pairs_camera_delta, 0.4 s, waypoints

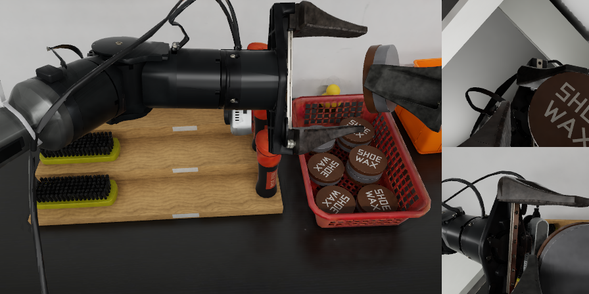R 162 -66 357, -78 -36 50, 58 -13 80, 65. L 129 -66 372, 100 -1 9, 0 -100 -9, 89. Camera 569, -4 -66 -75

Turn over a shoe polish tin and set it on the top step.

R: position x=+0 y=+0 z=+0 rotation rx=+0.0 ry=-0.1 rz=+0.0 grip=-11 | L: position x=+12 y=-2 z=-5 rotation rx=-0.2 ry=-0.8 rz=-0.7 grip=-1
